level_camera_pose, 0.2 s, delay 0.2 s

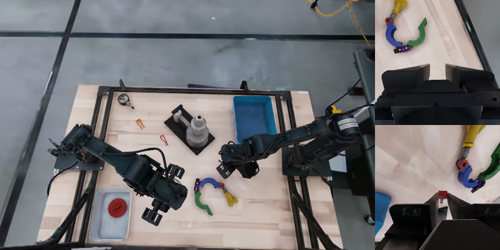R 171 964 261, -34 94 0, -71 -26 -66, 16. L -42 787 93, 32 93 -17, -43 -2 -90, 22. Camera 1031, 1 91 42, 100 -1 0
R543741315466594500429474434016 L489697273532593483457498410022

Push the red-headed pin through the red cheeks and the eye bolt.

R543738312469593480419463455000 L489697273531593483457498410022
